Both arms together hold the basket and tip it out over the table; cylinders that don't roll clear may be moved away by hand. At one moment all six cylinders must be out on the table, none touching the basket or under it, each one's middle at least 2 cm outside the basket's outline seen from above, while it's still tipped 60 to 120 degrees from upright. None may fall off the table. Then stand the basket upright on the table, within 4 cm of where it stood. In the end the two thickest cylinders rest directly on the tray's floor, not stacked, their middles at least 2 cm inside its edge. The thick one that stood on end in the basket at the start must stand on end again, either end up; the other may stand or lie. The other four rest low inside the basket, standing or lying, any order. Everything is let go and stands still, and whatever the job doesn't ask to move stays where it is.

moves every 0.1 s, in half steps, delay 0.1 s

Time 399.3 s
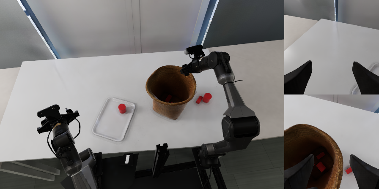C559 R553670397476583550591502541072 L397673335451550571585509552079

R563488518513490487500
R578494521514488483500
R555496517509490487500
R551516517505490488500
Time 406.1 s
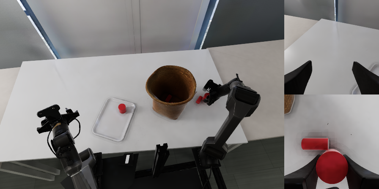C559 R593738391468593520558502581044 L397673335451550571585509552079

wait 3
R498488474496500496490
R495476447493500493490
R488464429491498491490
R483456424491498491490
R477454424491498491490
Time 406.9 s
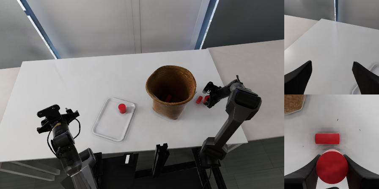C559 R591735384471594517558503581044 L397673335451550571585509552079

R483464444492498495490
R479470442492498497490
R474470435490498497490
R465466424490496497490
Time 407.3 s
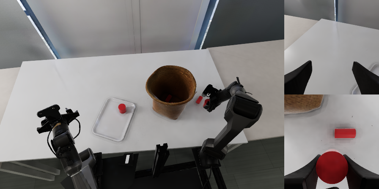C559 R588729374473595514558505581044 L397673335451550571585509552079

R473474441492498497490
R471480441492498499490
R466482437490498499490
R459480424488496499490
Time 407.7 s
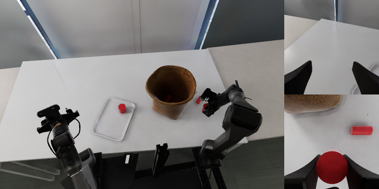C559 R583725364474596510558507581044 L397673335451550571585509552079

R467486441490496499490
R467490441488496501490
R461492438488496501490
R453492425486496501490
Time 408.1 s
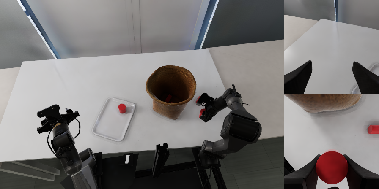C559 R576723354474596504556512582044 L397673335451550571585509552079

R465494443488498499490
R463496442488496499490
R457498440486496499490
R448500429484494499490
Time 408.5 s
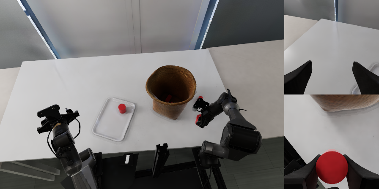C559 R569722345473596498555517582044 L397673335451550571585509552079

R463500446488496499490
R461500448488496499490
R453500447488494499490
R439500440484494499490
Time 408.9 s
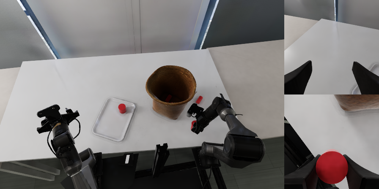C559 R561723335474596490552523582044 L397673335451550571585509552079

R456500454488498499490
R449496463490500499490
R439492466490498499490
R427490463490498501490
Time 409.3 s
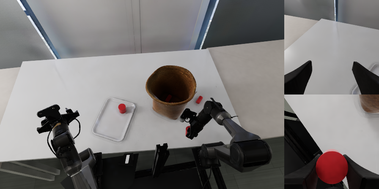C559 R553723328475595483550527582044 L397673335451550571585509552079

R420486475494502501490
R413480488
R410478498500504502490
R407478506502506502490
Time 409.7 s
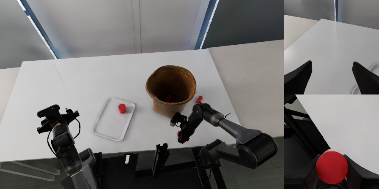C559 R541721322477595478549531582044 L397673335451550571585509552079

R407478512504506502490
R404478517506506505490
R432484516506504505490
R432486520508504505490
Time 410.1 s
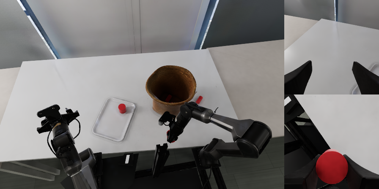C559 R526719322476595479550530581044 L397673335451550571585509552079

R426486523510504503490
R411484530512504503490
R408486538514504503490
R410490542516502503490
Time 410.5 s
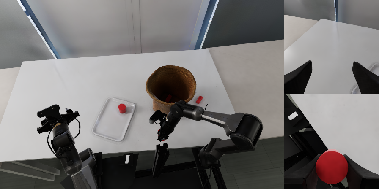C559 R514717325475595483551528581044 L397673335451550571585509552079

R410492544516502505490
R437492534514502505490
R437494534514502505490
R428496540516500503490
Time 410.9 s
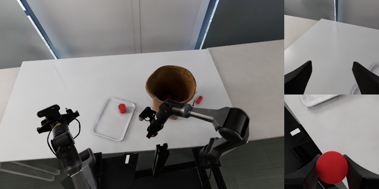C559 R503717329474596488552524582044 L397673335451550571585509552079

R413498546518500504490
R432496540516502505490
R432498538516502505490
R426500541516500505490
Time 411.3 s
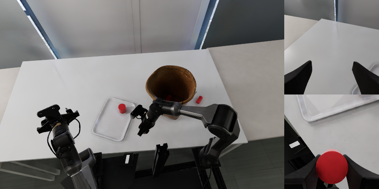C559 R494718334474596494552520583044 L397673335451550571585509552079

R413504546520498506490
R432500540515500507490
R432502538515500507490
R426506539515500507490
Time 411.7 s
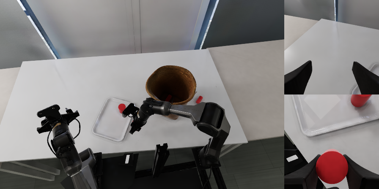C559 R482721339473596500552514584044 L397673335451550571585509552079

R413510546519500508490
R432506538515500507490
R432510536516500505490
R426514535516498505490
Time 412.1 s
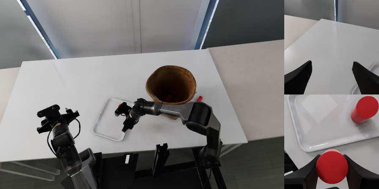C559 R473724344472596506551510585044 L397673335451550571585509552079

R418518539518498506490
R433514530515500507490
R445514525514500505490
R452514522512500505490
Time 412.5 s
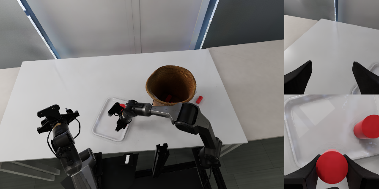C559 R464729348472595511551505586044 L397673335451550571585509552079

R456514522510500505490
R460510518510500505490
R464506519510500505490
R468500517510500505490
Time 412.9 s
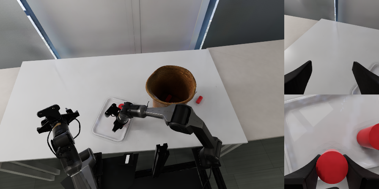C559 R459734350473595515551502586044 L397673335451550571585509552079

R470498515507498507490
R471496513507498507490
R471496513507498507490
R471496513508500505490
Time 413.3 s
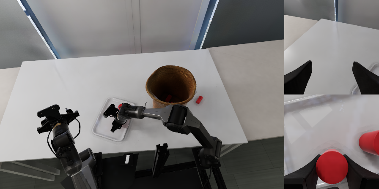C559 R457736350472595516551501586044 L397673335451550571585509552079

R475494512508500505490
R481490512506500505490
R485488509506498505490
R487488509504498504490
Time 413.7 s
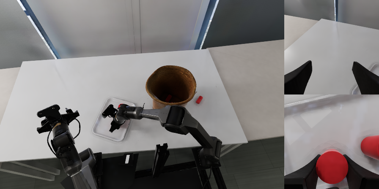C559 R455737351472595517552500586044 L397673335451550571585509552079

R489488509504498504490
R489488509504498504490
R489488507
R491490505
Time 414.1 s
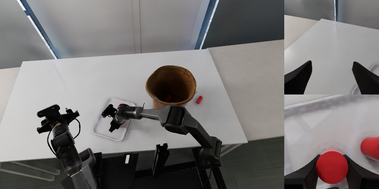C559 R454737351471594517552500586044 L397673335451550571585509552079

R494494503
hold
hold
hold
